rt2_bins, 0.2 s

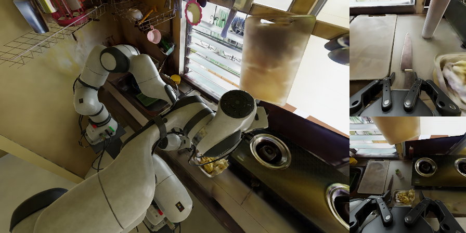R 349 -384 543, 48 0 -88, 0 -100 0, 89. L 332 -179 163, 59 -4 -80, -6 -100 1, 61. Camera -60 -446 1089, 42 43 -80, 72 -70 0

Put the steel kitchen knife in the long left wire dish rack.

0 128 128 128 128 128 128 0 128 128 128 128 128 128 78
